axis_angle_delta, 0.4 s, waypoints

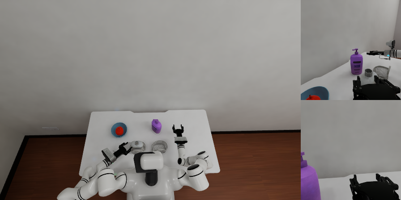R 459 -264 133, 98 -2 -18, -3 -100 -2, 62. L 275 164 216, 63 -71 -30, -75 -66 -1, 47. Camera -105 20 1464, 54 -3 -84, -5 -100 1

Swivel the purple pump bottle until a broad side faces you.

right position: -1.9 4.7 0.3; rotation: 0.03 1.00 0.09 10.8; gripper: 4.0
left position: -1.8 6.7 1.6; rotation: 0.18 -0.04 -0.98 1.4; gripper: 4.9
